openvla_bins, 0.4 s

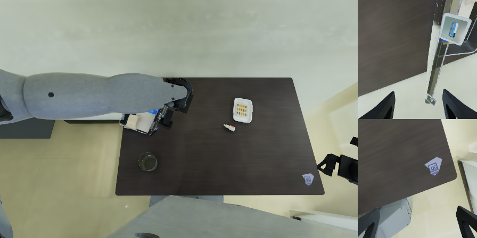R 526 179 599, 3 29 96, 92 35 -14, 89. L -16 -67 668, -6 0 100, -93 -37 -6, 55. Base. Head 8 69. Camera 826, 0 -37 -93

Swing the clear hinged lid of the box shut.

128 128 128 128 128 128 252 127 126 127 129 129 129 143 128 128 128 128 128
